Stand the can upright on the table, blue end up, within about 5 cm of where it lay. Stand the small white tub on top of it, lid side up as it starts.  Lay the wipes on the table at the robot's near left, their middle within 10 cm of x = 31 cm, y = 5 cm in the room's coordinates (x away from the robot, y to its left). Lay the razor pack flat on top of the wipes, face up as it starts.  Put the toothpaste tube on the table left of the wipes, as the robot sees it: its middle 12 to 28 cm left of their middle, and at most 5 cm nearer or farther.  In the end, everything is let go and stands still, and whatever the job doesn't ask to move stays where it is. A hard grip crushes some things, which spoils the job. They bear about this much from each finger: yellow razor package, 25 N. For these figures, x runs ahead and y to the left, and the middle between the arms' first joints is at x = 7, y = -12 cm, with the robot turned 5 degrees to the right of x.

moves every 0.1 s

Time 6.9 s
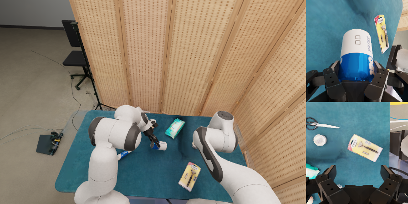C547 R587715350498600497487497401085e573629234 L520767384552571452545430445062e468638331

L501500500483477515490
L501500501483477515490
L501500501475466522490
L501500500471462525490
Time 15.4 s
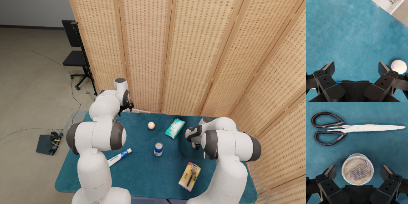C547 R602786397500600500472500404085e585639321 L456737435500600500586501551085e453632323

R500510501
R499506502500500500460
R499504502500500500460
R499502501500500500460
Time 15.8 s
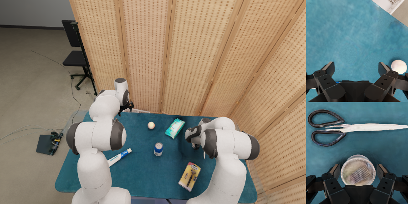C547 R602788397500600500472500404066e585640322 L456737435500600500586501551085e453632323

R500501501500500500460
R500500501500500500460
R500501500500500500460
R500497500500500500460
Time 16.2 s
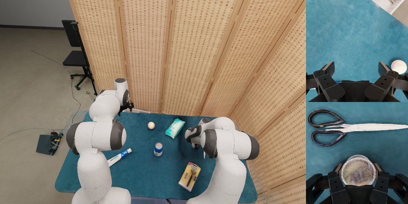C547 R602788397500600500472500404055e585640322 L456737435500600500586501551085e453632323

R500493500500500500460
R500477500
R500464499
R499473499
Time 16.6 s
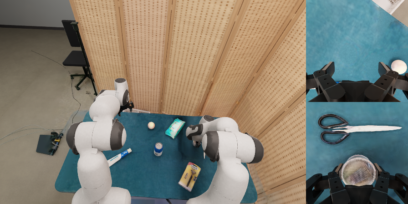C547 R602779398500600500472500404055e585636317 L456737435500600500586501551085e453632323

R499492498
R500507499
R501504501
R501497501
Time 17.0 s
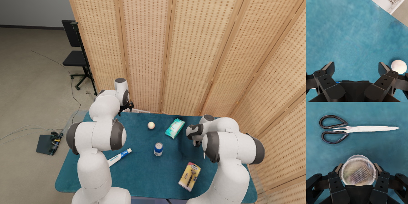C547 R602779397500600500472500404055e584636316 L456737435500600500586501551085e453632323

hold
R499502499
hold
hold
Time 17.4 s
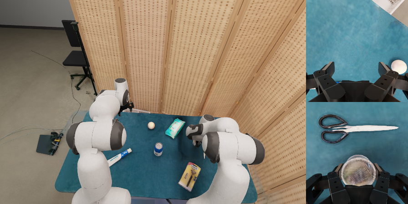C547 R601778397500600500472500404055e584635316 L456737435500600500586501551085e453632323

hold
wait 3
R491496501500497500490e497498498
R466487503500491500490e488494491
R431473503500482501490e477488482
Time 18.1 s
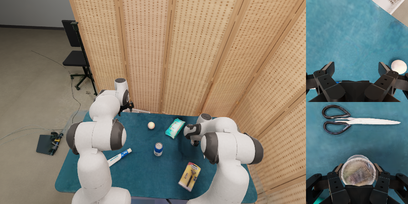C547 R593776399500600500482500402055e581634314 L456737435500600500586501551085e453632323

R401462497500475501490e469483471
R390456485500472501490e470481463
R391457472499471500490e476483460
R400459463499472500490e484485460
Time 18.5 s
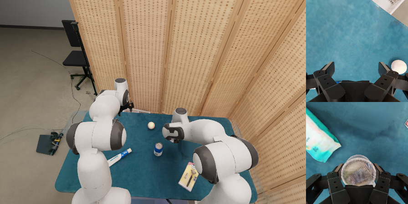C547 R546758394500600500525500403055e569627301 L456737435500600500586501551085e453632323

R415464459500475500490e491488464
R438472463500480500490e497491471
R468484475500488500490e501495483
R492495492499496500490e501498494
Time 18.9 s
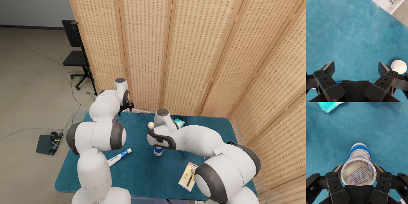C547 R522748382500600500548500412055e567624290 L456737435500600500586501551085e453632323

R504501500
R502501500
hold
hold
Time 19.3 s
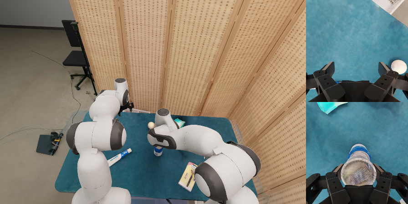C547 R523748382500600500548500412055e567624291 L456737435500600500586501551085e453632323

hold
hold
hold
R500507499
R500516498
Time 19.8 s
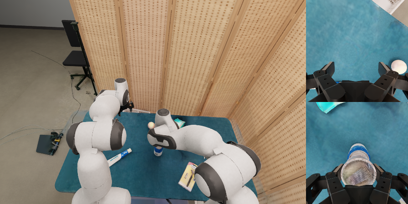C547 R523749382500600499548499412055e566624291 L456737435500600500586501551085e453632323

R500521499
R499519500
R499513500
R500511500
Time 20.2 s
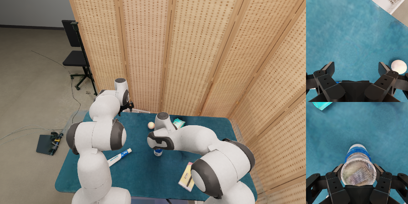C547 R523756381500600499548499412055e564626294 L456737435500600500586501551085e453632323

R500510500
R500509501
R499505501
R500503501
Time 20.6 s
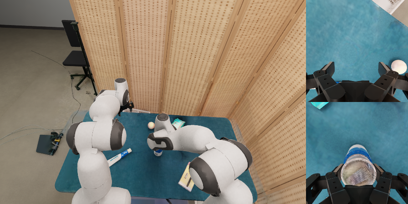C547 R523759381500600499548499412055e563626296 L456737435500600500586501551085e453632323

R500502501501500500530
R500502501501500500530
R500501500500500500530
R500500500500500499522
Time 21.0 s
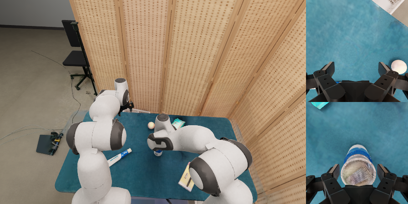C547 R523759381500600500548500412077e564626296 L456737435500600500586501551085e453632323

R500494500500500500512
R500489501
R500469499
R501452499
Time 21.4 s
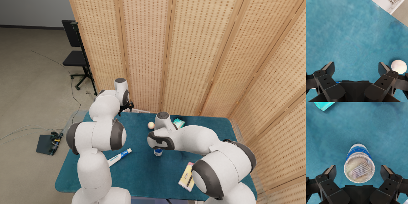C547 R522751381499600500548500412085e565625293 L456737435500600500586501551085e453632323

R501464499
R502489499
R501511500
R500506502
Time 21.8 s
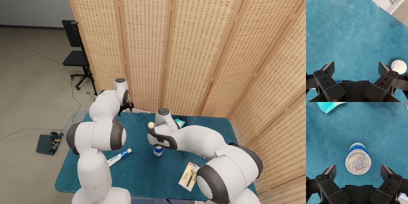C547 R523746381500600500548500412085e568624289 L456737435500600500586501551085e453632323

R500497500
R501498499
R501503499
R500503501
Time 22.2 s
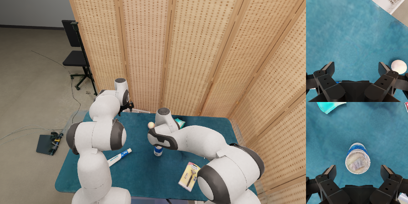C547 R523745381500600500548500412085e568623288 L456737435500600500586501551085e453632323

hold
hold
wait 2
R502501508501499499500e498501504
R508504530504496498500e493505516
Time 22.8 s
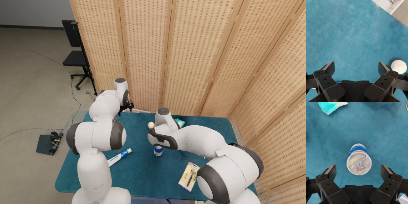C547 R523745384501600501549501413085e567624291 L456737435500600500586501551085e453632323

R517509560507492497500e487512534
R530517586509489495500e485520551
R542524600509487493500e488529562
R551529603510485492500e494537566
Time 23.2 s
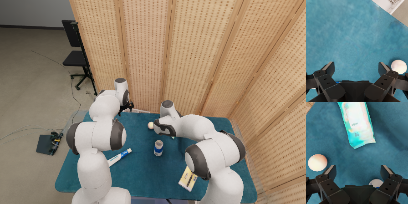C547 R540753418508599515564506423085e564634311 L456737435500600500586501551085e453632323

R559534600509483491500e503544565
R566538590508483491500e511548560
R566539576507485491500e517549553
R559535560506487492500e519545541
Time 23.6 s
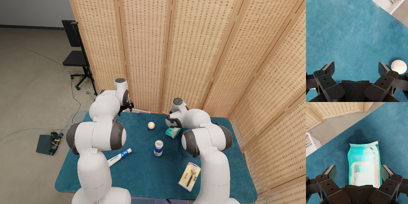C547 R569769452517594528581503441085e568652333 L456737435500600500586501551085e453632323

R545528541504490493500e517536528
R526516523501494496500e511522516
R507504508e504507505
R498497501
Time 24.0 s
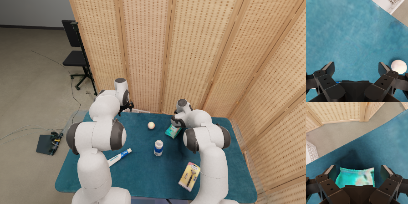C547 R580776460520593531585499447085e573661340 L456737435500600500586501551085e453632323

R497497499
hold
hold
hold
hold
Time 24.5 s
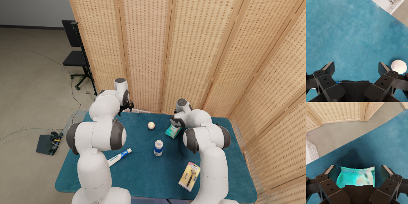C547 R579775460520593531585499447085e573661340 L456737435500600500586501551085e453632323

hold
hold
R502509502500500500470
R503517505500500500470
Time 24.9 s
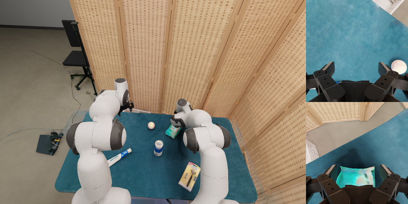C547 R579777460520593531585499447076e573662341 L456737435500600500586501551085e453632323

R502515506501500500474
R502513507501500500484
R502509505500500500494
R502509504
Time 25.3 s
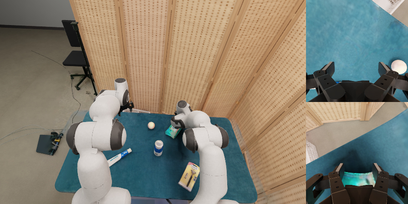C547 R580782462519593531585500447055e573666343 L456737435500600500586501551085e453632323

R502510504
R501507504
R501507504
R501507504
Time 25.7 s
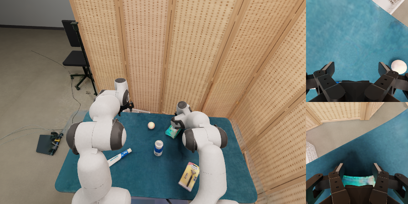C547 R581785463519593531585500447055e573669344 L456737435500600500586501551085e453632323

R501507504
R501504503
R499503499
R496502496
